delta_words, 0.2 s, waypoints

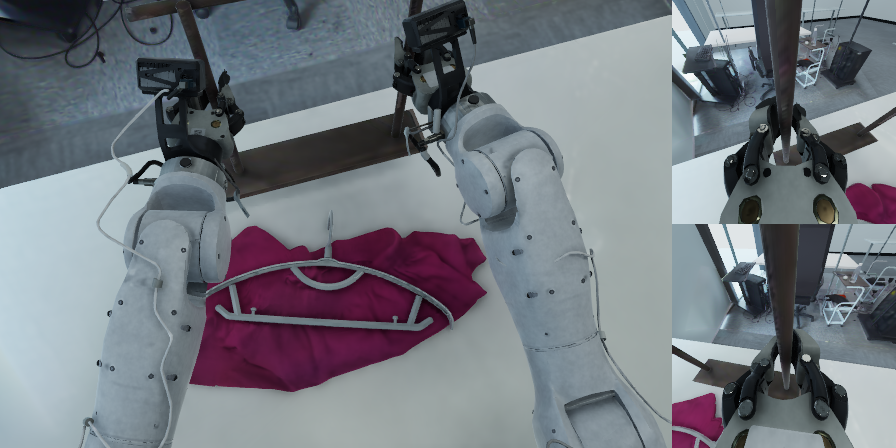R 92 597 519, -43 14 89, 90 -1 43, 15. L -160 601 457, 4 14 99, 100 0 -4, 14. Camera 918, 0 92 39, 100 0 0

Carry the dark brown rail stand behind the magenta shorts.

R left 24 down 51 away 10 tipnear 1 ccw 2 close 15 L left 23 down 48 away 4 tipnear 1 ccw 2 tipright 1 close 14
